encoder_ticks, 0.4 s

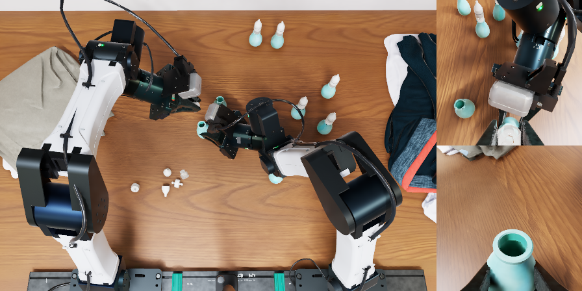R joints 28 117 49 35 -37 -20, 361 54 59, 31 84 -45, 93 -36 -2, 26. L joints -6 111 93 -66 52 82, 366 74 197, -2 -78 -62, -100 2 1, 18. Camera 24 30 908, 33 -1 -94, 0 -100 1
2363,3380,2603,2446,1628,1815,26,1977,3313,3104,1296,2636,2978,18

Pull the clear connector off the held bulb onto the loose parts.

2363,3380,2602,2446,1628,1815,16,1988,3320,3128,1288,2623,2987,4
